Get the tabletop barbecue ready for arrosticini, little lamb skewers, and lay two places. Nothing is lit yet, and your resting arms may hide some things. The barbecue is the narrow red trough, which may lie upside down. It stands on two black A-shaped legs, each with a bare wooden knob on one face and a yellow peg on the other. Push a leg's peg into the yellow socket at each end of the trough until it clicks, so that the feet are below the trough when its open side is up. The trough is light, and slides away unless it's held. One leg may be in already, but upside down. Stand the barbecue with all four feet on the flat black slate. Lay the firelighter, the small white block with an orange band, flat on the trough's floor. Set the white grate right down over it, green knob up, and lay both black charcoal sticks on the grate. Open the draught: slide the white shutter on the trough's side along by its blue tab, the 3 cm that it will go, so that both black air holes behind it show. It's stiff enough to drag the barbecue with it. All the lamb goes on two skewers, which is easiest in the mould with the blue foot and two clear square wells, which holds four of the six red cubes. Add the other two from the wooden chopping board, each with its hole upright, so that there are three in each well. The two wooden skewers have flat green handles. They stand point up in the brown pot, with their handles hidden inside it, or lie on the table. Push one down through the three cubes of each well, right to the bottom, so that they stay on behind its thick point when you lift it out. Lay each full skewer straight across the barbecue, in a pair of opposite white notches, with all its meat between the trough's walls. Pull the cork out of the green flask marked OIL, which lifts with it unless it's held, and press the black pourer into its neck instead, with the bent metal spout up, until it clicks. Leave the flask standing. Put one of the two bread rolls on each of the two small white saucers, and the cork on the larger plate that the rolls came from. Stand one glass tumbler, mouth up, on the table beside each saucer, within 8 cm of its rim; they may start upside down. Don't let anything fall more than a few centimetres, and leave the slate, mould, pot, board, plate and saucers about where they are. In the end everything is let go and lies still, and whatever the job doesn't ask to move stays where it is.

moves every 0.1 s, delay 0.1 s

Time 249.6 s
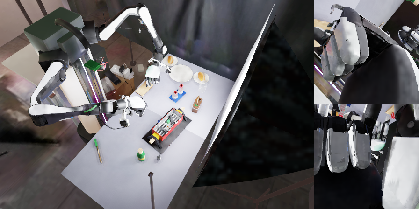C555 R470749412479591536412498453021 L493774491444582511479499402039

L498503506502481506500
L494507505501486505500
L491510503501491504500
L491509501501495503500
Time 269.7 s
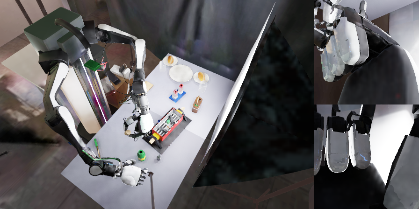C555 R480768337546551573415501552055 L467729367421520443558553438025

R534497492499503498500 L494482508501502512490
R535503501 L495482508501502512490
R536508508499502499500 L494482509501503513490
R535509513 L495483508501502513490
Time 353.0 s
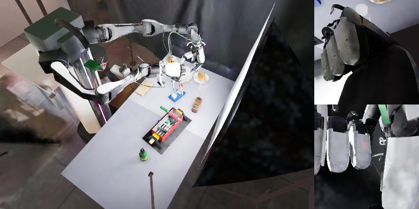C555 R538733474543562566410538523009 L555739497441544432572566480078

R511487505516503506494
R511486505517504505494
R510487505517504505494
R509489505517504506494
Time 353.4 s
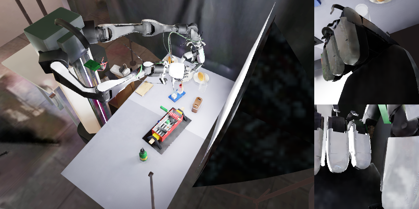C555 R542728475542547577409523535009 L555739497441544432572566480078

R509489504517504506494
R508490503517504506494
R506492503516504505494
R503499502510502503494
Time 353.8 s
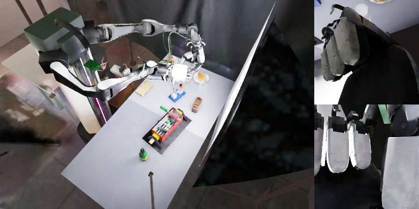C555 R545725476544531584411505545009 L555739497441544432572566480078

R501505502503500501494
R500508502
R499508502
R499510502501500501494
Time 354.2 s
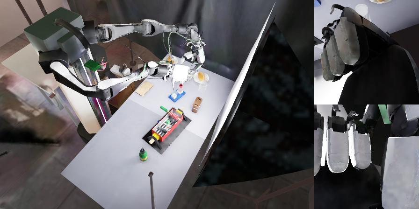C555 R546725476545526585411501546009 L555739497441544432572566480078

R499508502
R499505502
R499502502
R499500502
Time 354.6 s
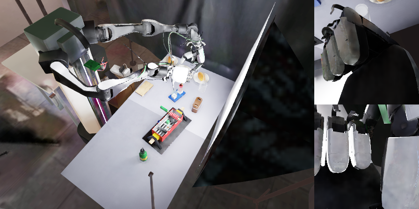C555 R546727476545526585412500547009 L555739497441544432572566480078

R500500502
R500500502
R499500502
R499500502
hold
L496497504500495503500
L493493509501489506500
L492492512501487507500
L493495515502487507500
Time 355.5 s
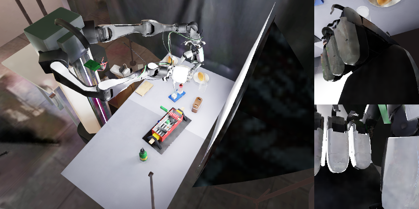C555 R546727476545526585412500547009 L553737498445541427570570486078

L496498511501492505500
L496499508501493504500
L496498507500491504500
L496498508501491504500
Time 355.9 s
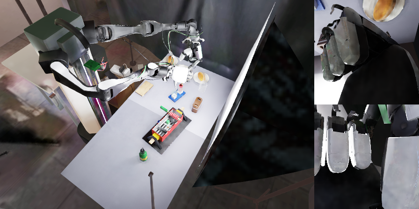C555 R546727476545526585412500547009 L551736502453538420566575497078

L497499506501495503500
L497499506501494504500
L497498505500492504500
L496498506501491505500
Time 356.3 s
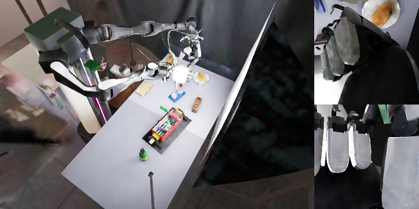C555 R546728476545526585412500547009 L550735503459537417562578504078

L496500506501494503500
L498501503
hold
hold
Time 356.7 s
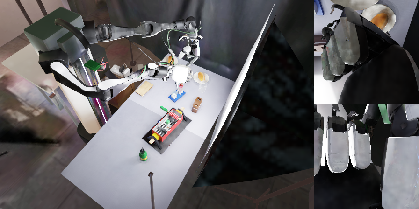C555 R546728476545526585412500547009 L549735505464537415559580509078

hold
hold
L500499500
L500498499
L500498499
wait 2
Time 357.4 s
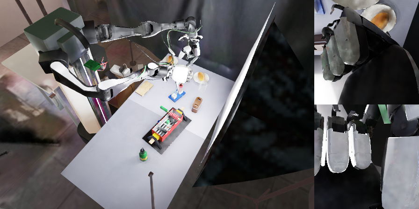C555 R546728476545526585412500547009 L549734505464536414559580509079

hold
R499499502
R498498504
R498497504
R497497505
R498503503
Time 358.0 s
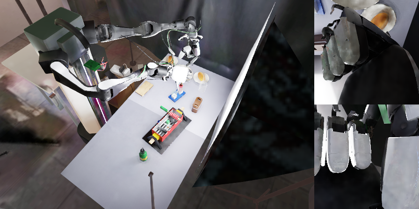C555 R545728477545526585412500547009 L549734505464536414559580509079

R499508500
R500510499
R500512499
R500515500
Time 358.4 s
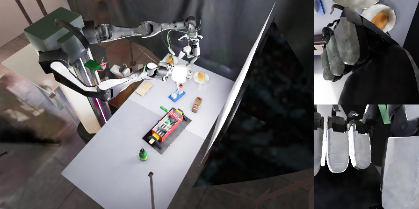C555 R545729478545526586411500546009 L549734505464536414559580509079

R500518500
R500522500
R499524500
R499525501
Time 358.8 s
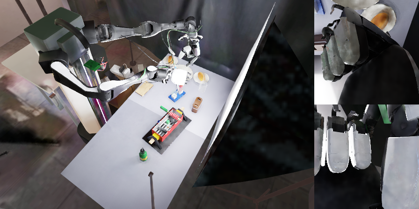C555 R545735478545525586411501546009 L549734505464536414559580509079

R499525500
R499525500
R498524500
R498520500
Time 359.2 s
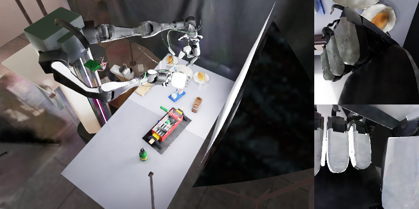C555 R545743478545525586411501546009 L549734505464536414559580509079

R499515500
R499514500
R499512500
R498510500
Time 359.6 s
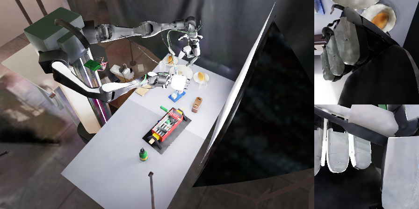C555 R545747478545525586411501546009 L549734505464536414559580509079

R499509500
R499510500
R499510500
R499507500
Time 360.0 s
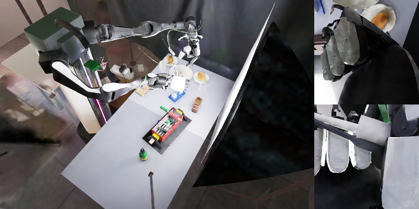C555 R545750478545525586411501546009 L549734505464536414559580509079

R499504500
R499503500
R499503500
R499503500
R499503500
R499503500
R499503500
R499503500
R499502500
R499502500
R499502500
R499502500
R499502500
R499502500
R499502500
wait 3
R501487498
R501473497
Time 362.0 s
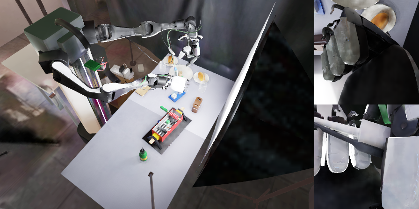C555 R545751478545526585412501547009 L549734505464536414559580509079

R502463498
R504454499
R507448499501501496494
R507447500502501496494
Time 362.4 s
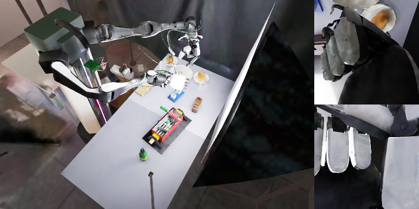C555 R543747478543529586411497546009 L549734505464536414559580509079

R506449499502500496494
R505450499501500497494
R505463498501501497494
R506474498502501496494
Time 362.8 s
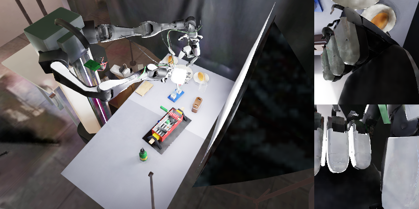C555 R544732478543528586411497545009 L549734505464536414559580509079

R505483498501501497494
R504488498
R504487498
R504487498
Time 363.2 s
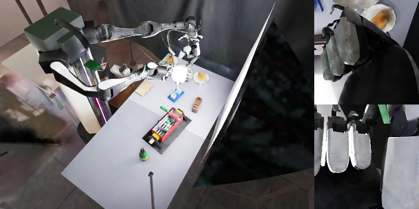C555 R544729478544527586411498546009 L549734505464536414559580509079

R503490499
R502492499
R502495499
R501498499
hold
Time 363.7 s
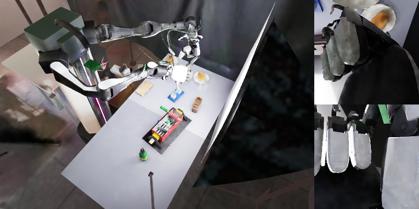C555 R545727478544526586411499546009 L549734505464536414559580509079

hold
R502502495495497499494
R504505490491494498494
R503511486490493498494 L499495486498496502500
R501518482490493500494 L498490472496492504500
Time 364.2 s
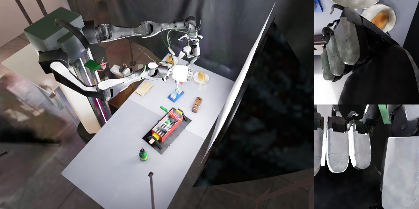C555 R545728478540531586409503542009 L549734505464536414559580509079

R499523481490493501494 L496487466495493505500
R499518486494495501494 L497489475497497502500
R494517487494495502494 L497491474497495503500
R489517486492493502494 L497492468496492504500
